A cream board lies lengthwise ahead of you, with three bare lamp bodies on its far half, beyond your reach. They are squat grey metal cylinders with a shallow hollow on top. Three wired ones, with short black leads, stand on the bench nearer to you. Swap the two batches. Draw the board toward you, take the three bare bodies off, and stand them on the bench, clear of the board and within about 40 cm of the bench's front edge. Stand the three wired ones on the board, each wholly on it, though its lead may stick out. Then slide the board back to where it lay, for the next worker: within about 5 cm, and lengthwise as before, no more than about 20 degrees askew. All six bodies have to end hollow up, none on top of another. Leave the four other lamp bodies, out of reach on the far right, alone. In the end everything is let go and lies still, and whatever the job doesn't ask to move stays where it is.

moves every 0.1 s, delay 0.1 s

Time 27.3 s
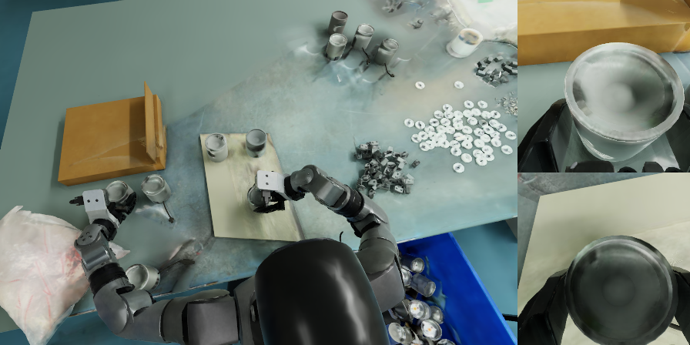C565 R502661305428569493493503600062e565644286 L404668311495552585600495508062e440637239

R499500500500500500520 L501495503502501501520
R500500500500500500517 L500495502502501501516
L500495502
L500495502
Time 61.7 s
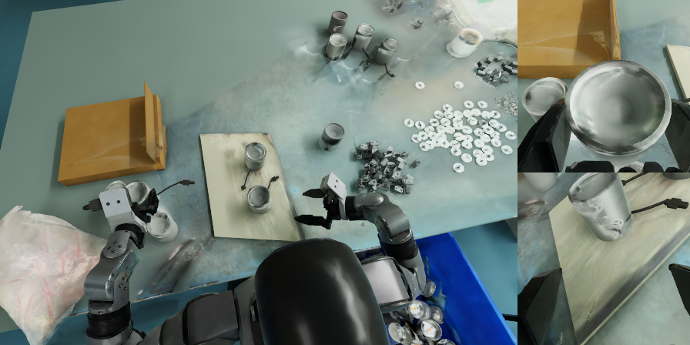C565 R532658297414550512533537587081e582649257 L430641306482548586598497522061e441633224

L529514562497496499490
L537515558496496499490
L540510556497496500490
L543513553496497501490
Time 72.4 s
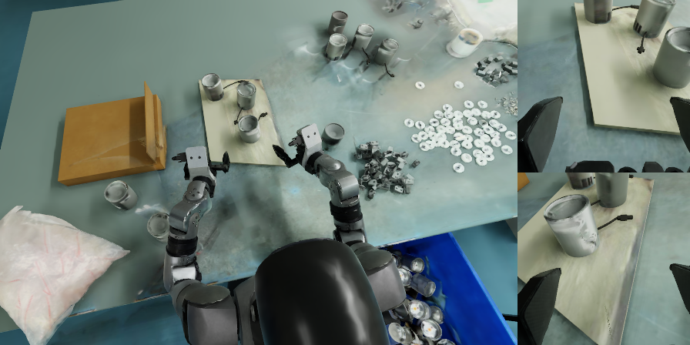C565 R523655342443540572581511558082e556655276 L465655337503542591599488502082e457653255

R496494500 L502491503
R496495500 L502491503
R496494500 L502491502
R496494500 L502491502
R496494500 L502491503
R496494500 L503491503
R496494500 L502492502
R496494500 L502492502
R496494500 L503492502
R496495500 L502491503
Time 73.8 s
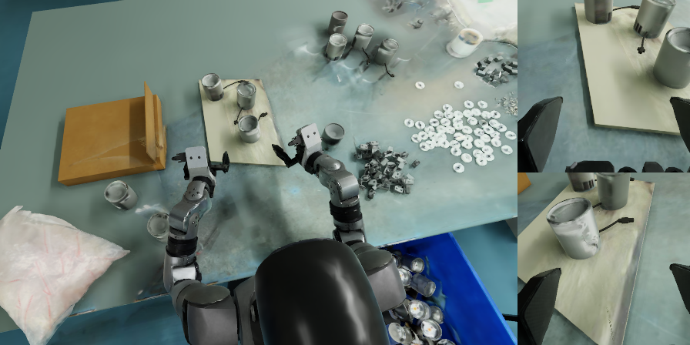C565 R522654342443539572581511558082e556655276 L465654337503541591599488502082e457653255

R498498500 L502493502
R498498501 L502495501
R498498501 L501497501
L501498500
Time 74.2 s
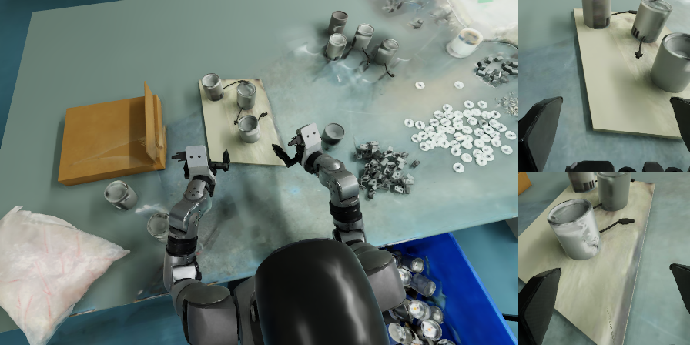C565 R522654342443539572581511558082e556655276 L466653338504540592599488501082e457653255

L501498500
L501498500
hold
hold
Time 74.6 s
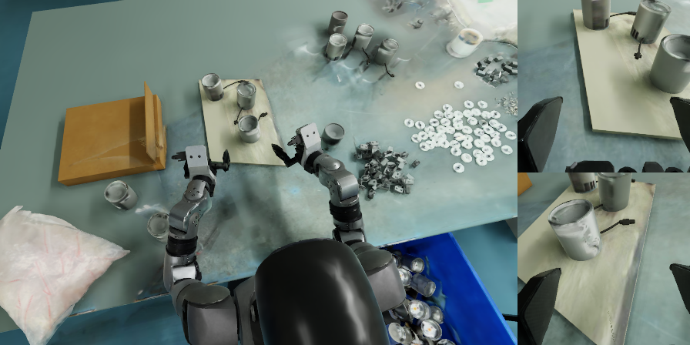C565 R522654342443539572580511558082e556655277 L466653338504539592599488501082e457653255

hold
hold
hold
hold
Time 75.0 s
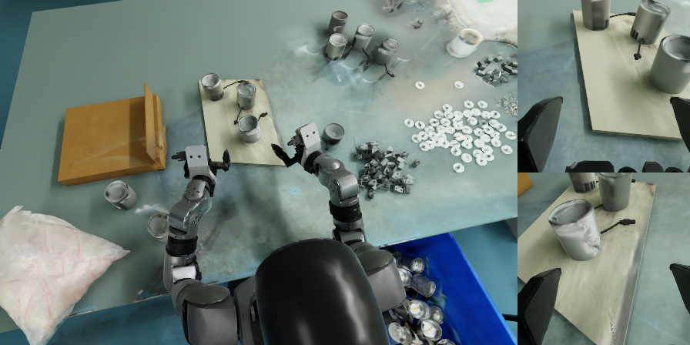C565 R522654342443539572580511558082e556655277 L466653338504539592599488501082e457653255

hold
hold
hold
hold
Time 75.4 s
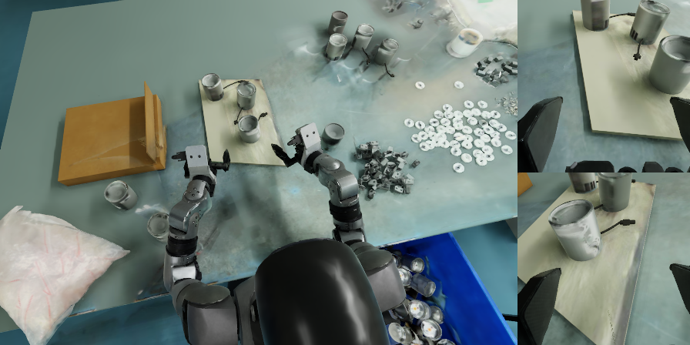C565 R522654342443539572580511558082e556655277 L466653338504539592599488501082e457653255

done
